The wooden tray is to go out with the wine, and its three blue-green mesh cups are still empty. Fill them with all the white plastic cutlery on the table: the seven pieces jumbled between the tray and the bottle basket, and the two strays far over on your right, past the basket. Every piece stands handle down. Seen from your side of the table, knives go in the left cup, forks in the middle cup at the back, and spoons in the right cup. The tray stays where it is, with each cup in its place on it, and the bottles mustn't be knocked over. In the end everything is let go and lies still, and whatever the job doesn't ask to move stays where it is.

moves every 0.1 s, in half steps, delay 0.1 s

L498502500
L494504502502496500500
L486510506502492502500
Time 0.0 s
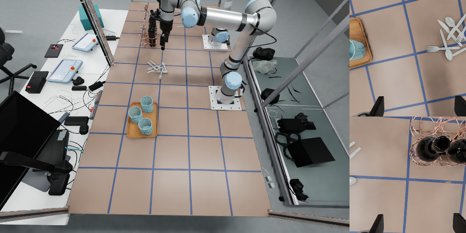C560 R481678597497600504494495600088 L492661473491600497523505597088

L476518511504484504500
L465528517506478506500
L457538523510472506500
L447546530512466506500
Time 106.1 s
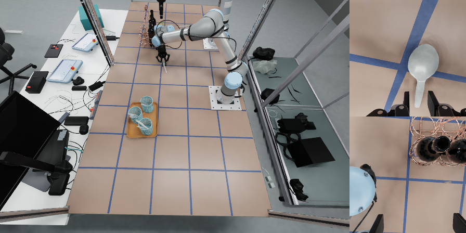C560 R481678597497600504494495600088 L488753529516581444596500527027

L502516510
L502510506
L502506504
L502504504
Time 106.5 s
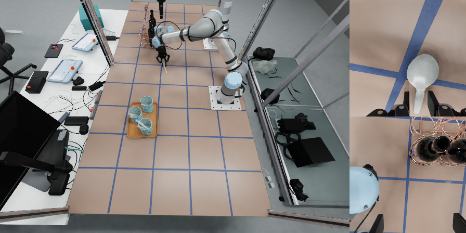C560 R481678597497600504494495600088 L488754529516581444596500527027

hold
hold
hold
hold
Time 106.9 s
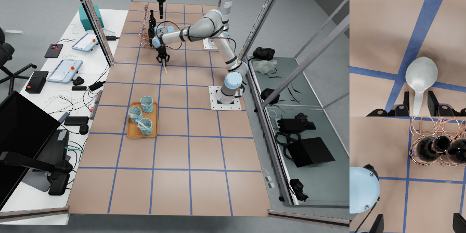C560 R481678597497600504494495600088 L489755530516582444596500527027

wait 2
L498498498500502502473
L498498498500500502473
L498498498500502502473
hold
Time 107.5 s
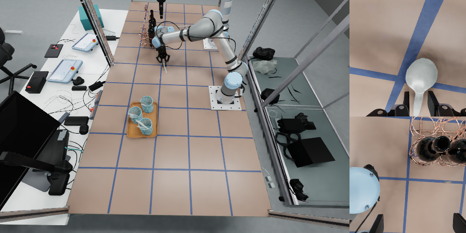C560 R481678597497600504494495600088 L488755530516582445596500527014

L500472498500502500486
L500448500500500500488
L493412474506486506488
L486384448514474514488
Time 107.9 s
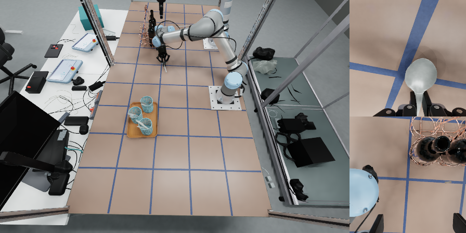C560 R481678597497600504494495600088 L489751530515582444596500527013

L484400451514474514490
L491430458512478510490
L495460474508486506490
L498480488504492504490
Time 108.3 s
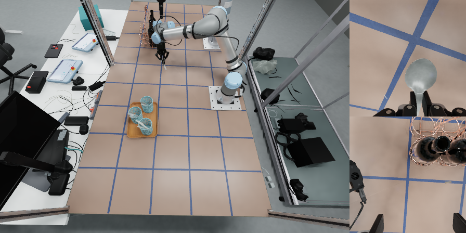C560 R481678597497600504494495600088 L487740524516585450593504536013

L500492494
L500496498
hold
hold
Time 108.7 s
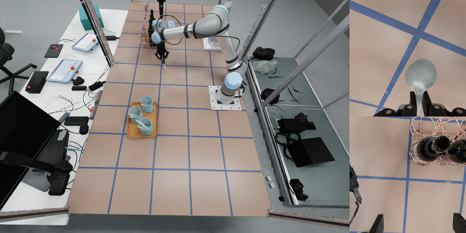C560 R481678597497600504494495600088 L487739523516586451592504538013

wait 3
L492500492502496502490
L471494465508484508490
L439484424517466519490
L404468371527444533490
L372450314538422547490
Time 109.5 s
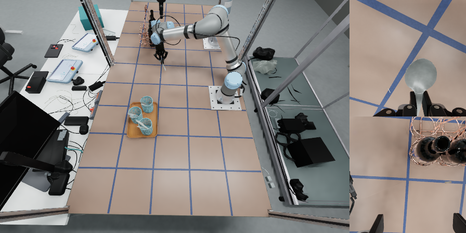C560 R481678597497600504494495600088 L482738518516589457588507546013

L392456340531434539490
L381440298536420549490
L376422256538410559490
L401434297532426549490
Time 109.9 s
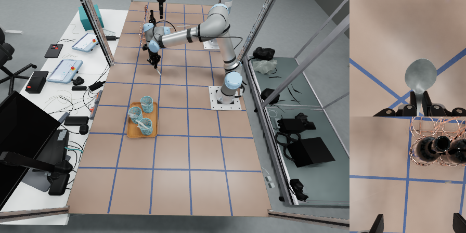C560 R481678597497600504494495600088 L467732496509596475567513573012

L401412251534416559490
L434432312526438545490
L436412266528426555490
L447392230528420565490
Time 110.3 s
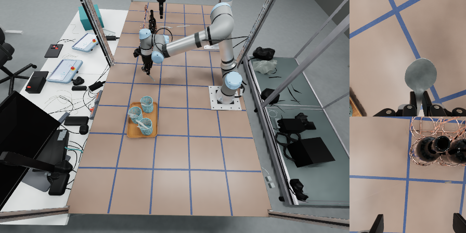C560 R481678597497600504494495600088 L456722469493599488537513592012

L462408275522434553490
L477392251522430559490
L497386248520430561490
L503408302514446548490
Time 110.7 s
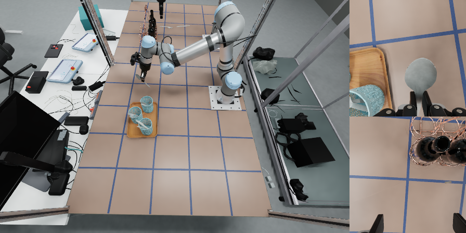C560 R481678597497600504494495600088 L451710439471596493505509600012

L515406307512448548490
L522416333509456542490
L523430363507464536490
L519450405505476526490
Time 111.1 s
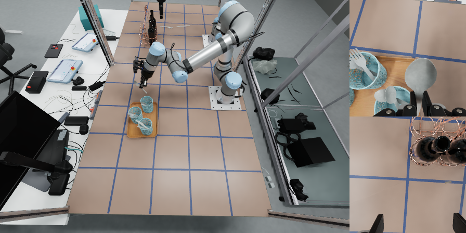C560 R481678597497600504494495600088 L453699416455589490482502598012

L514470441503486516490
L509484470500492508490
L506494486
L502498494
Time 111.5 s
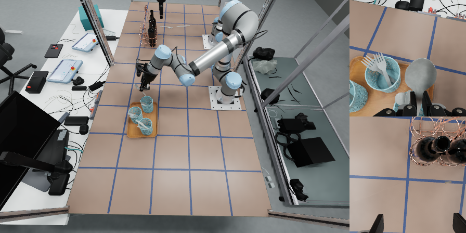C560 R481678597497600504494495600088 L454695409450586488476500597012

hold
hold
hold
L500502498500498500490
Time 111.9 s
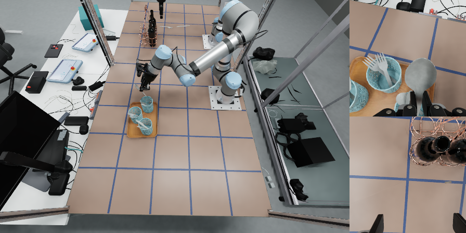C560 R481678597497600504494495600088 L454695409450586488476500597012

L500506496502492498490
L496512492504482496490
L494520488506470492490
L490528486508458490490
L487532482508448488490
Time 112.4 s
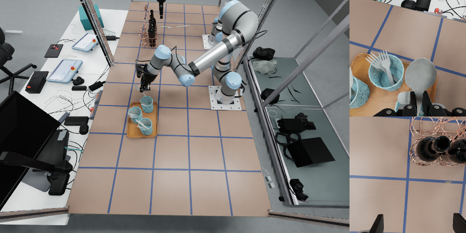C560 R481678597497600504494495600088 L454697408453587485467499594012

L485536478508438488490
L483538477506430490490
L483540477504424490490
L483538477500420494490
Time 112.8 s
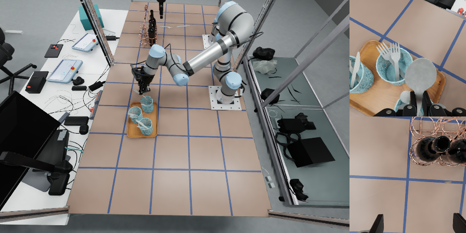C560 R481678597497600504494495600088 L453701405462589476443498582012

L481536479498420496490
L481532481494420498490
L481526483492424502490
L482522487488430504490
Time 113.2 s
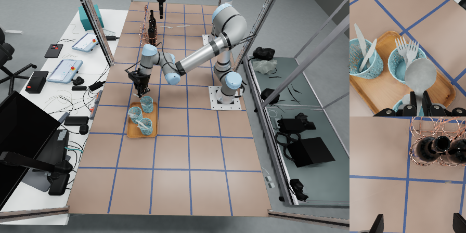C560 R481678597497600504494495600088 L451705402474590464419500559012

L484518489488438506490
L484514493488446506490
L486510494488456506490
L488508496492468504490
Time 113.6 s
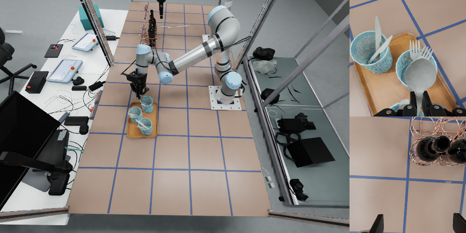C560 R481678597497600504494495600088 L449707400483587454407500536012

L492504498494480502490
L494504500496490502490
L496502502
L498502502
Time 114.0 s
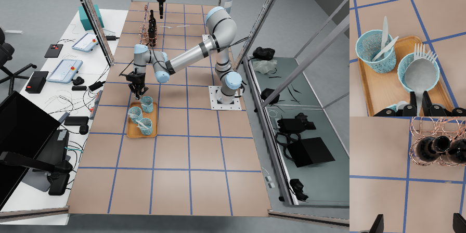C560 R481678597497600504494495600088 L448708400485586450404500528012

L498502502
hold
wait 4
L500530504
L500592514
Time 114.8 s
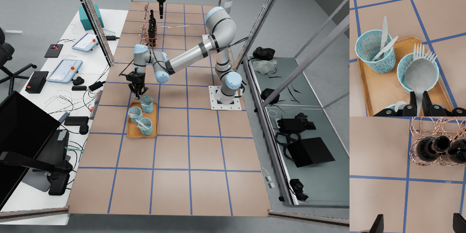C560 R481678597497600504494495600088 L448708400485585450404500528012

L505654526
L509668530
L511634524
L511588516
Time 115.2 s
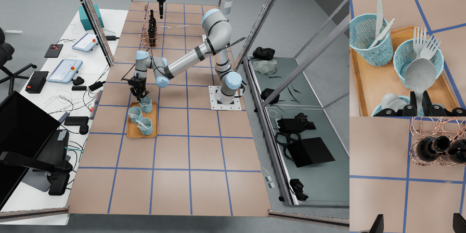C560 R481678597497600504494495600088 L448725403485585450404500528012

L506548508
L508534508
L512532508504500494490
L512532508504500494490
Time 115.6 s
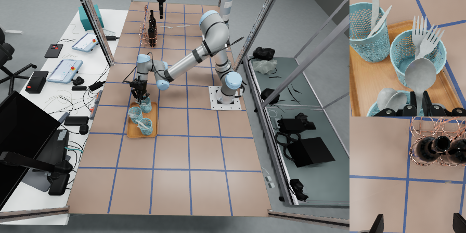C560 R481678597497600504494495600088 L447726403483584449404497528012

L512532508504500494490
L512532508504500494490
L512530508504500494490
L512526508504500494490
L514522508504500494490
L512508508504500494490
L512496508504500494490
L512468508504500494490
L508440508504500494490
L504406506
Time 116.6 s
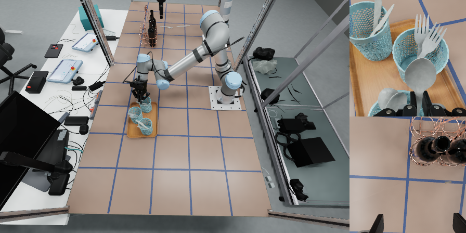C560 R481678597497600504494495600088 L449726404486586450404500528012

L498374502
L498394500
L500422500
L500452500
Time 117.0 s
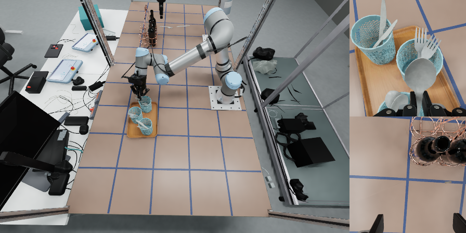C560 R481678597497600504494495600088 L449713404486586450404501528012

L500472500
L498484500
L498490500
L498492500
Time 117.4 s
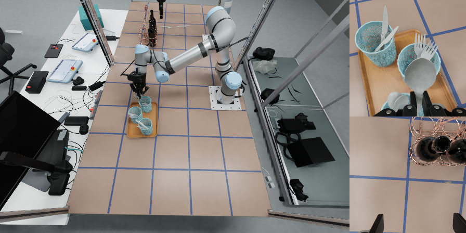C560 R481678597497600504494495600088 L449711404486586451404501528012

L500496500
hold
hold
hold
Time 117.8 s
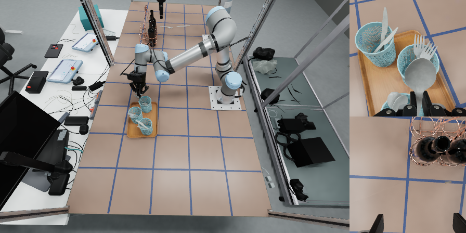C560 R481678597497600504494495600088 L449710404486586451404500528012

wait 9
L500502500502506498490
L500506502504514496490
L500508502508524492490
L502510504510536490490
L502508504514546488490
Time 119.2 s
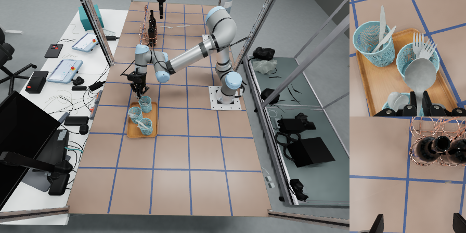C560 R481678597497600504494495600088 L449711404485587453406502534012

L502508506514554488490
L502508508516562487490
L502506510516570487490
L502504512516576489490
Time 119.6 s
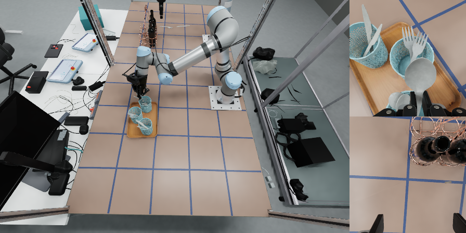C560 R481678597497600504494495600088 L450713405480591463417505555012

L500500514514582494490
L501496516512584496490
L499490516510584500490
L499486516506584504490
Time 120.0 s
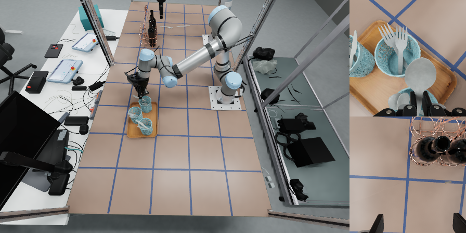C560 R481678597497600504494495600088 L450713407473593476440503580012

L499482516504582508490
L497480516502578510490
L497478516500572512490
L498478514500564512490
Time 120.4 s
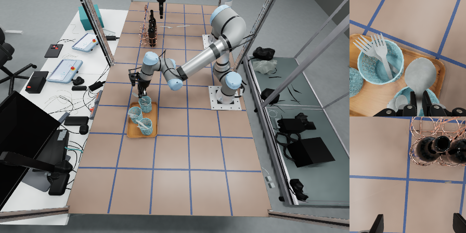C560 R481678597497600504494495600088 L450712408465593489470500595012

L498478512498556512490
L498480510498544510490
L498484508498532508490
L498488506498520506490
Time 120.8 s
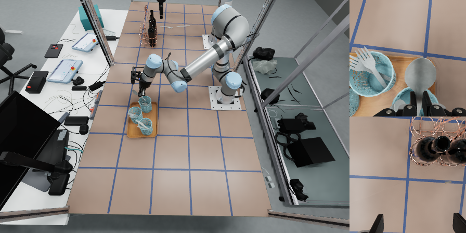C560 R481678597497600504494495600088 L450710410459591497492500600012

L500492504500512504490
L500494502500506502490
L500496500
L500496500
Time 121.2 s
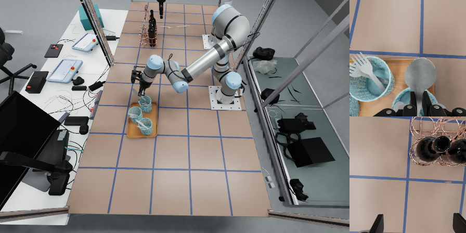C560 R481678597497600504494495600088 L449709410458591499496500600012

hold
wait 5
L502530498
L510596498
L524660499
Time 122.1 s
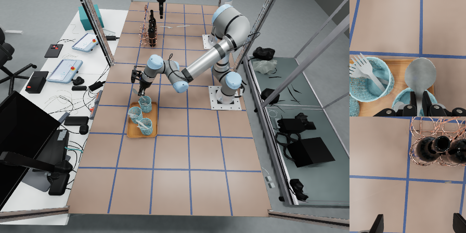C560 R481678597497600504494495600088 L450710410458591499497500600012

L530678501
L528642503
L522596503
L514554504
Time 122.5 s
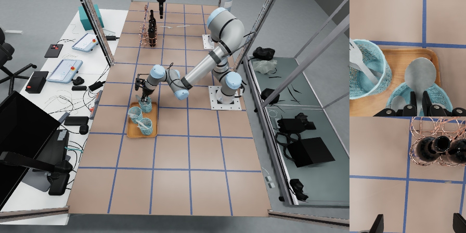C560 R481678597497600504494495600088 L453729410458591499496500600012

L508528502
L504516502
L502510502
L500506500
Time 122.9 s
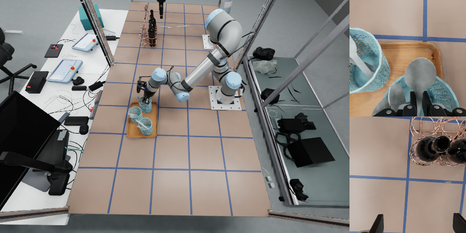C560 R481678597497600504494495600088 L453732410458591499497500600012

L500504500
hold
hold
L504498500
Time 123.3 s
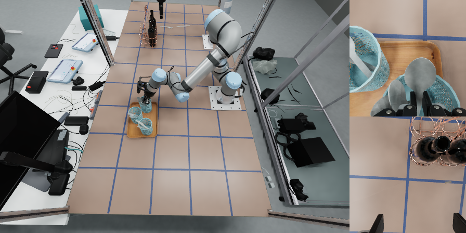C560 R481678597497600504494495600088 L454733410458591499497500600012

L508498500
L512498500
L514496500
L512494500
L512494502
L510494502
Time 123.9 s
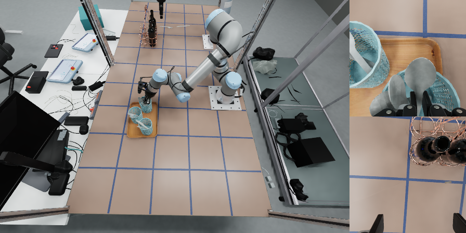C560 R481678597497600504494495600088 L455733410458591499497500600012

L510494502
L508494500
L508494500
L508496500
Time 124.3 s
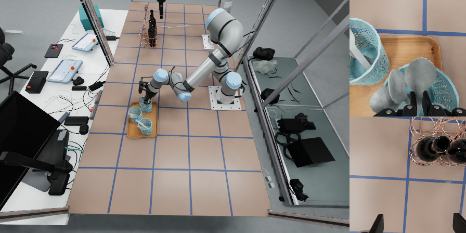C560 R481678597497600504494495600088 L457733411458591499497500600012

L508496500
L508496500
L506494500
L506494500
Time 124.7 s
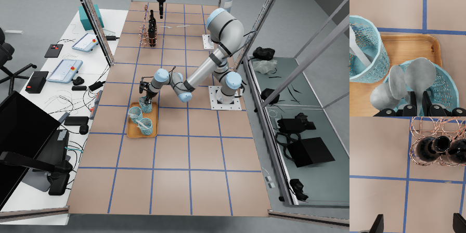C560 R481678597497600504494495600088 L458733411458591499497500600012

L508494500
L508494500
L508496500
L506496500
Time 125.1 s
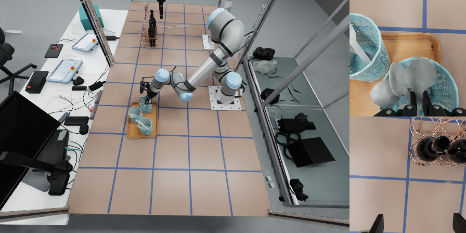C560 R481678597497600504494495600088 L458733411458591499497500600012

L504496500
L502494500
L500494500
L500494500
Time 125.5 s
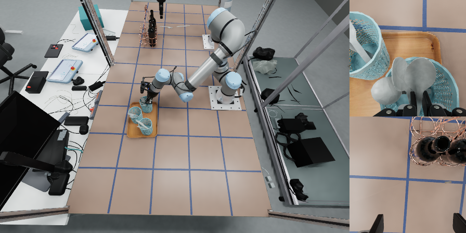C560 R481678597497600504494495600088 L459733411458591499497500600012

hold
hold
hold
hold
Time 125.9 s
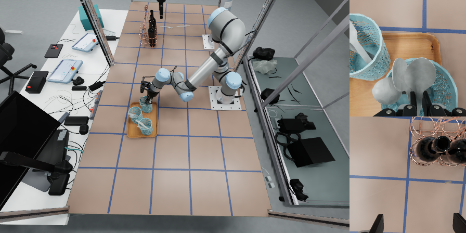C560 R481678597497600504494495600088 L459732411458591499497500600012

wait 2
L496502500500500500515
L490502498500502500515
L490502498500500500515
L490502498500500500515
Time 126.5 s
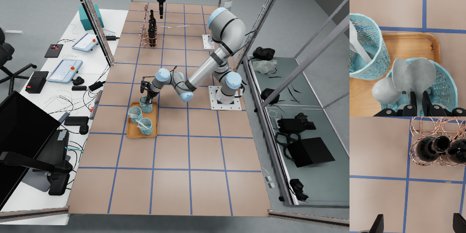C560 R481678597497600504494495600088 L459732411458591499497500600019

L514458502500500500508
L536414503
L549398526512490498500
L558398550526482493500
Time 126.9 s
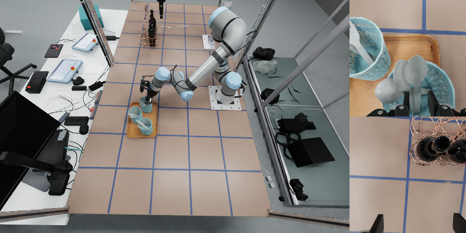C560 R481678597497600504494495600088 L460726411458591499497500600027

L560408572538472487500
L559418586545466482500
L557422592547464478500
L555422596549462476500
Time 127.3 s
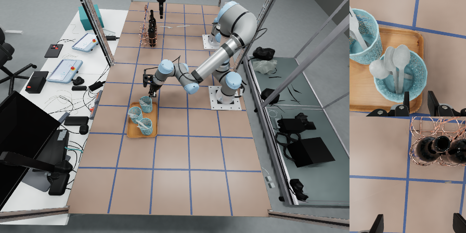C560 R481678597497600504494495600088 L468716419463592509484484598027

L555424600547460472500
L555424600545460470500
L555424600543460467500
L555424600541458465500
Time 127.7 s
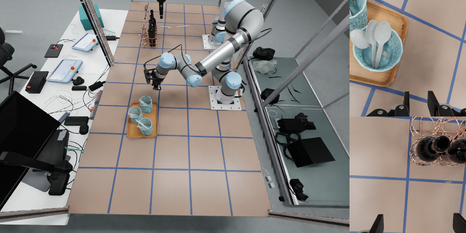C560 R481678597497600504494495600088 L475707431471593522466469589027

L543442577531468473500
L530458553521478481500
L515476530512488490500
L507486516506494496500
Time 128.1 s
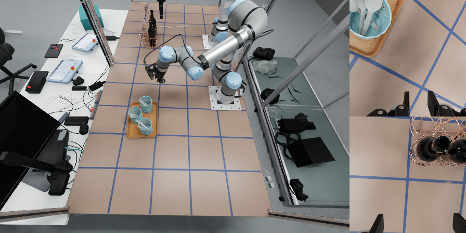C560 R481678597497600504494495600088 L480701440478593530451463579027

L502492506
L500494504
hold
hold
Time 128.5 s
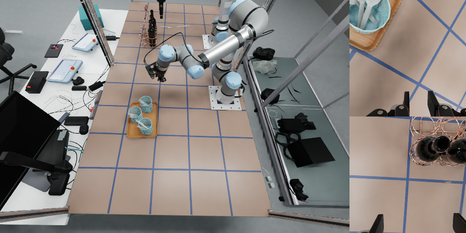C560 R481678597497600504494495600088 L480700441479593531450462578027

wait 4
R500502506
R499512526
R498524556496498498500
R497540594494498498500
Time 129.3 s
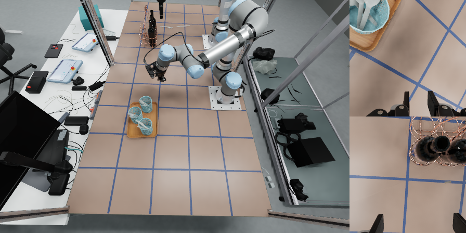C560 R481679599497600504494495600088 L480699441478593531450462578027

R501556634492496498500
R508574672488494498500
R521588703486494500500
R538600731484492503500
